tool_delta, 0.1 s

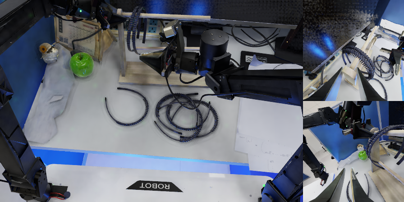R -20 502 441, -96 10 25, 27 44 86, 14. L -95 481 582, 80 50 33, 45 -13 -89, 33. Camera 704, -1 85 52, 100 1 0

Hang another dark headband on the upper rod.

R481493497487493549501 L500500500500500500491
